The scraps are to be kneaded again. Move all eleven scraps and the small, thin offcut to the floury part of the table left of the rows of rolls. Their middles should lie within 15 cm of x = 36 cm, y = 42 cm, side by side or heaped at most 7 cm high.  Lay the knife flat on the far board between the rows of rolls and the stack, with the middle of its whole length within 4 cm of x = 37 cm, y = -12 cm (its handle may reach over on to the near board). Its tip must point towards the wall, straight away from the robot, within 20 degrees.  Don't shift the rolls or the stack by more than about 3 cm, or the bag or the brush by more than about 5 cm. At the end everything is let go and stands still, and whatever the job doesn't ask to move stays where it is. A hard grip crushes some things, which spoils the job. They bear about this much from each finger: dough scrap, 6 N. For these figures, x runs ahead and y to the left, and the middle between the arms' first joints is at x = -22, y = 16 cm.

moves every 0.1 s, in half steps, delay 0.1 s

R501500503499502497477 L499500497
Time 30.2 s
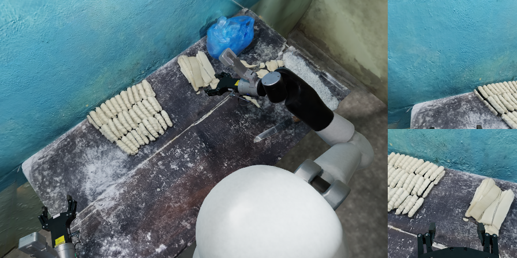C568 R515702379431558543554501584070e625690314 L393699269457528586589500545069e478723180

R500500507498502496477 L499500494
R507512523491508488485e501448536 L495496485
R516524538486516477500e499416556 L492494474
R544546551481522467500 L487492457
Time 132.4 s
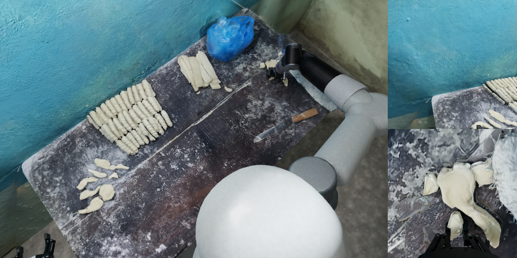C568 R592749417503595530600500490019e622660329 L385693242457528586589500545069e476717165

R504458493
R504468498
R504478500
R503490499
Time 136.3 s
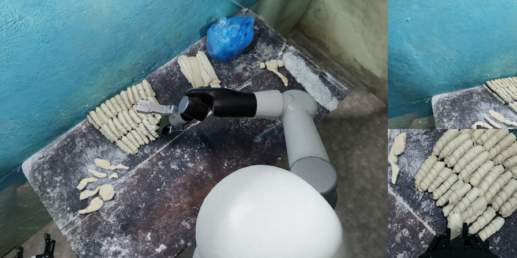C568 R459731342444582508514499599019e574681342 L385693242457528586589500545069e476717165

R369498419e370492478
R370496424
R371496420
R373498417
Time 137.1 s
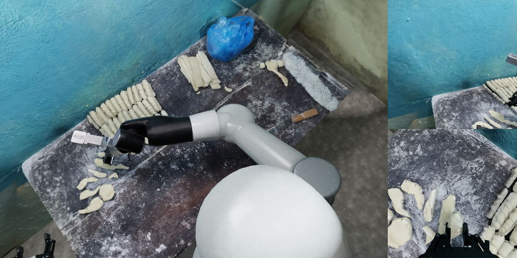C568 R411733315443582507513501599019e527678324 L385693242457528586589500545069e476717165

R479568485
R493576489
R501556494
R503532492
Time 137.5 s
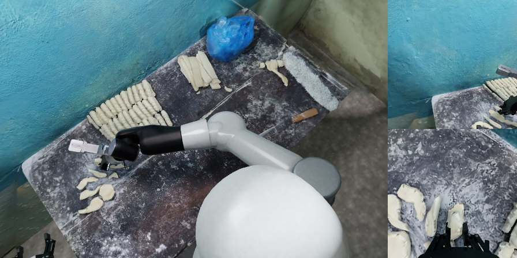C568 R406745313443582507513500599019e522679318 L385693242457528586589500545069e476717165

R498512492500498500508
R500508493500500500508
R499504494500500500506
R500502493
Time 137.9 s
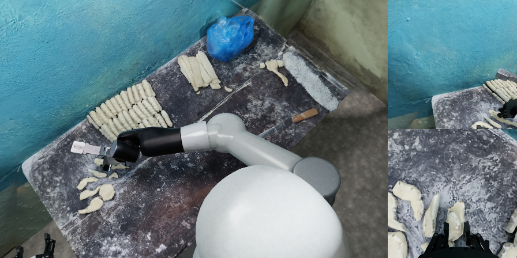C568 R406747313443582508513500599025e521680317 L385693242457528586589500545069e476717165

R500500493
R500500493
R499502494
hold
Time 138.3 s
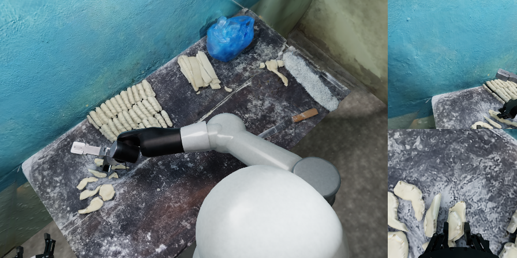C568 R406747312443582508513500599026e521680317 L385693242457528586589500545069e476717165

hold
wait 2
R500490500
R500480500
R504450505
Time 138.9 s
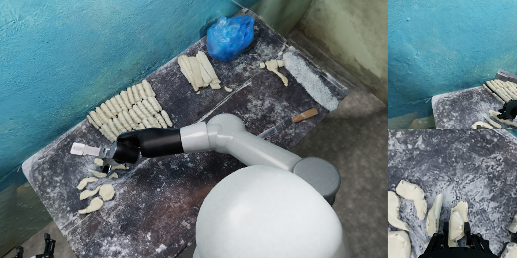C568 R406747311444582507512500599026e522680317 L385693242457528586589500545069e476717165

R509428512
R530432528499504502500
R553450540500508500500
R585478560501510498514
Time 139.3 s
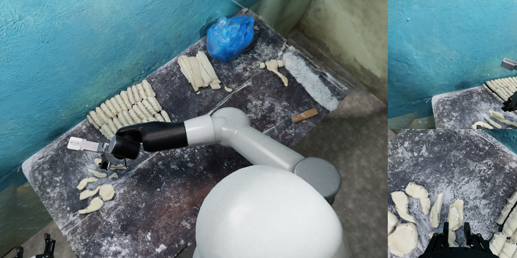C568 R411735313444582508514500599026e526678323 L385693242457528586589500545069e476717165

R607494564499512497514e595510571
R622504576499514494509e609506567
R625502580500514496500
R624502577499514497500
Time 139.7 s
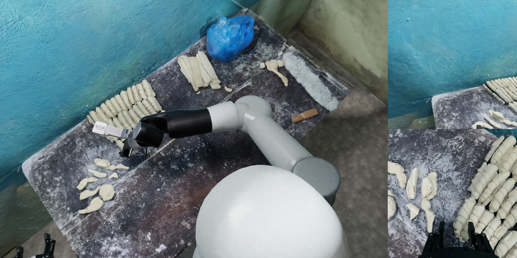C568 R432733326447584511522501598039e545680335 L385693242457528586589500545069e476717165

R624500577499514497500
R626500578500516496500
R626500578500516496500
R627502576500514496500
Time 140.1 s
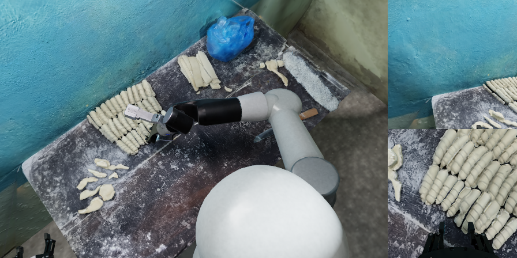C568 R457733340450585516531501595039e568679342 L385693242457528586589500545069e476717165

R627502576500514496500
R627500576499516494500
R627500576499516494500
R628500574499514497500
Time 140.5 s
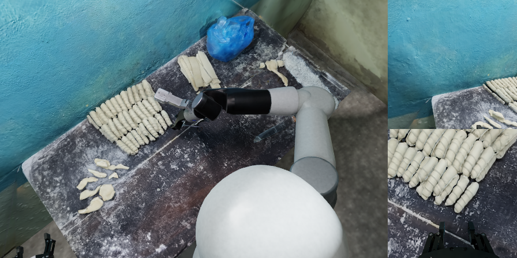C568 R482733354454587519540501592039e591674342 L385693242457528586589500545069e476717165

R630500576500514496500
R631500577499516494500
R628500574500516496500
R630500576500516496500
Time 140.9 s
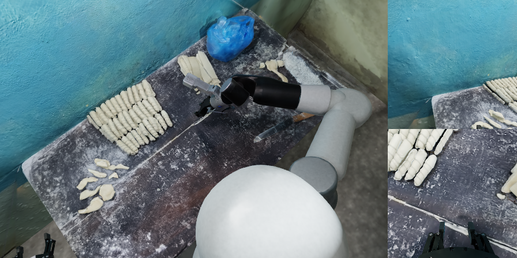C568 R507733368458588522548501588039e611667336 L385693242457528586589500545069e476717165

R629500573499516494500
R631500577499518494500
R631500574499516494500
R632500575499516494500
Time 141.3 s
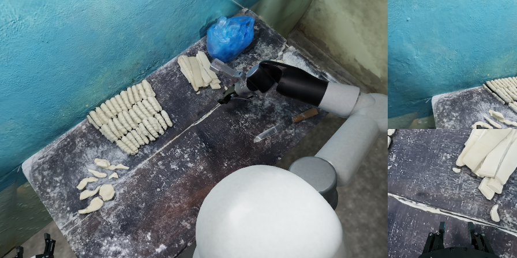C568 R532733383462589524556501583039e624659328 L385693242457528586589500545069e476717165

R629500573498516496500
R630500571498516496500
R630500571499516494500
R630500571500516496500
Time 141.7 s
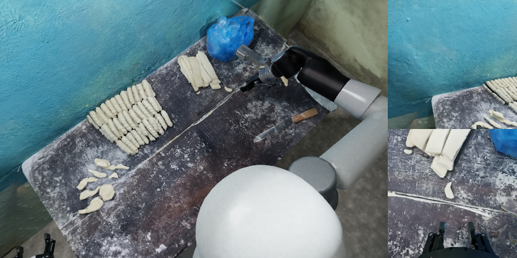C568 R558733397467591526564501577039e629654322 L385693242457528586589500545069e476717165

R628500570499516497500
R629502568498516496500
R627502569498516496500
R609506563498514496500
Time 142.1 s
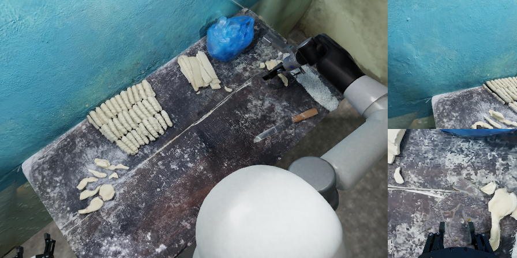C568 R584733411472592528571500570039e630653321 L385693242457528586589500545069e476717165

R593512555497512498500
R560530537498508499500
R535544524
R516538508
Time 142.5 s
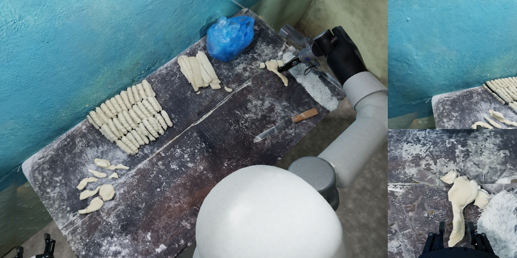C568 R601737421475592529576500565039e626657325 L385693242457528586589500545069e476717165

R507526500
R500512500
R502504501
hold
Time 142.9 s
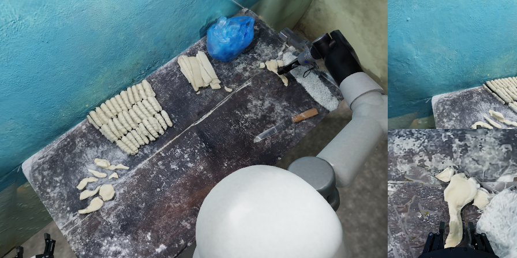C568 R602742421475593528576500565039e625658327 L385693242457528586589500545069e476717165

hold
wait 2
R497514505
R493526507
R489538510
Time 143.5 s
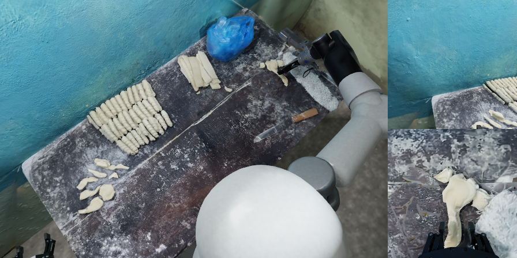C568 R602743422475593529576500565039e624659328 L385693242457528586589500545069e476717165

R491542511
R492538509
R493530507
R497520505
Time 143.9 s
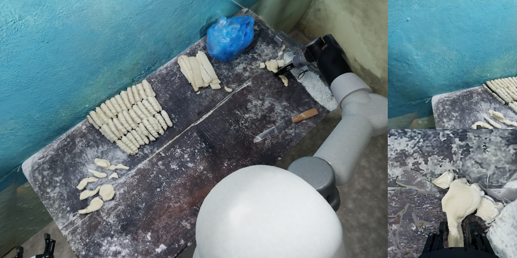C568 R599750424475593529576500565039e620663331 L385693242457528586589500545069e476717165

R499512502
R502506501500502500483
R502502501500500500483
R503500499500500500488
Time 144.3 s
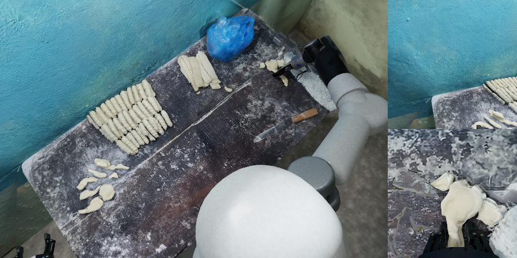C568 R599752425475593529576500564029e619664331 L385693242457528586589500545069e476717165

R501500498
hold
hold
hold
